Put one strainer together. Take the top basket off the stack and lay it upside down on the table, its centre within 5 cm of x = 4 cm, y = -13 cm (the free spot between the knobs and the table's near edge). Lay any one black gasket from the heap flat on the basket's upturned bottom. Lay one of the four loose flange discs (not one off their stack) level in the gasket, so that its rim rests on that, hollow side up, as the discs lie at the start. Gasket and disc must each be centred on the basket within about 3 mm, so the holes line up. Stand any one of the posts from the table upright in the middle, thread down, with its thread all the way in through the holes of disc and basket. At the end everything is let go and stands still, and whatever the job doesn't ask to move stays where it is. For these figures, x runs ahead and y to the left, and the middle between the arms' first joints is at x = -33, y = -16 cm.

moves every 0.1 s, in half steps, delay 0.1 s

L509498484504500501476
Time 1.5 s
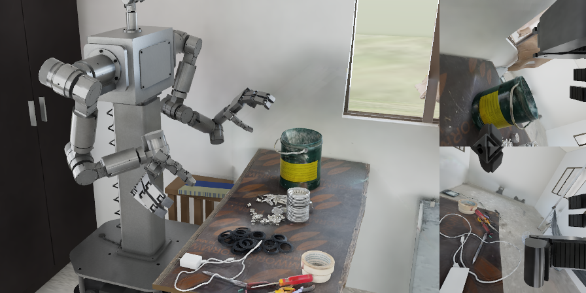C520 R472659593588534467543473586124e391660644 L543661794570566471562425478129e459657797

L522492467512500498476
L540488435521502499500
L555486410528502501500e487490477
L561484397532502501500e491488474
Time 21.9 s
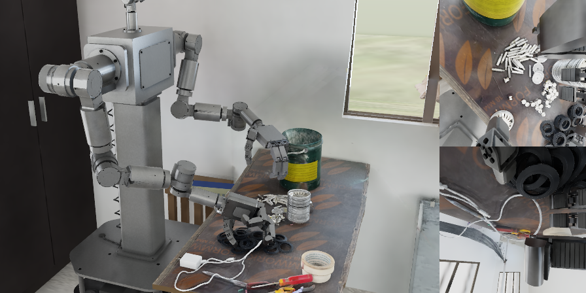C520 R525719631499564423404521519069e413656632 L543688719462593499581532450099e459650784

hold
hold
hold
R498502501500498494500
R496504501499496490500
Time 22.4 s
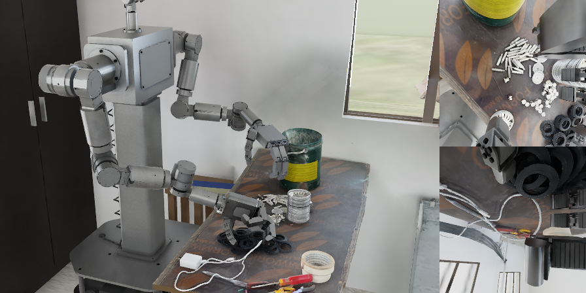C520 R525718631500565424404523519070e413656632 L543688719462593499581532450099e459650784

R496502501496498495490
R500500500497500499490
R500500500500500500492
R499500498500500500492
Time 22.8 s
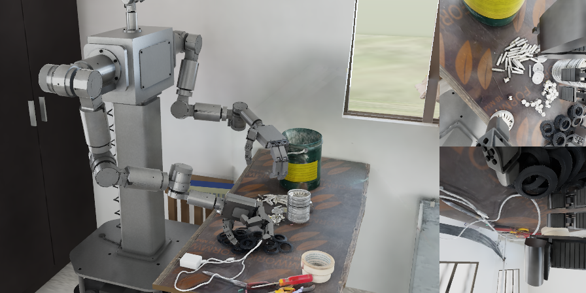C520 R525719632503564423405526517057e411657633 L543688719462593499581532450099e459650784

R500502500502500499488
R500500500500500500489
hold
hold
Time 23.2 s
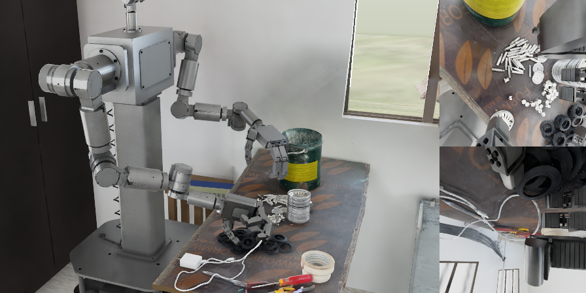C520 R525719632503564423405526517042e411657633 L543688719462593499581532450099e459650784

R500480500
R500458500
R499462503
R499470503
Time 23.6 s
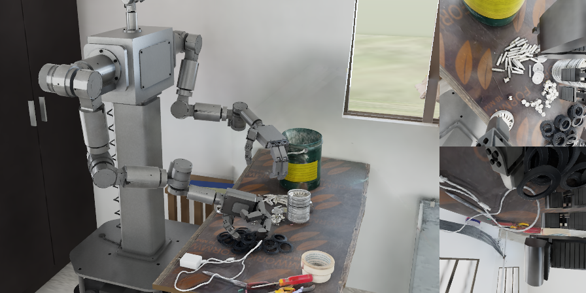C520 R525713631503563422405526517041e409657633 L543688719462593499581532450099e459650784

R498484501
hold
hold
hold
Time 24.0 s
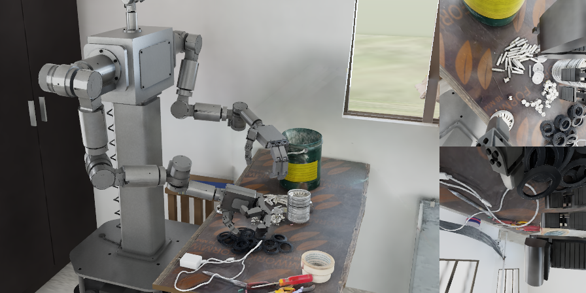C520 R525711632503564423405525517041e408658630 L543688719462593499581532450099e459650784

R496498518500494500500
R491496539498490501500
R483496572496482501500
R478492599497474499500
R473494609498470501500
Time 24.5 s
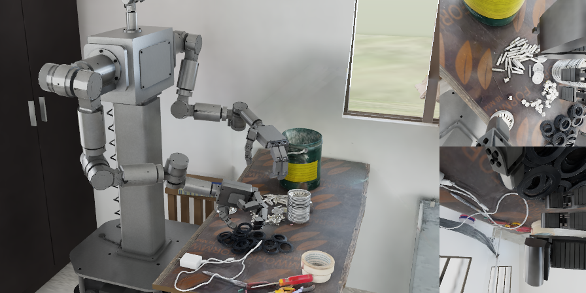C520 R522709643511562422404526507041e407658630 L543688719462593499581532450099e459650784

R471494615496470501500
R472496616496470499500
R472500616496468499500
R471504615494468502500
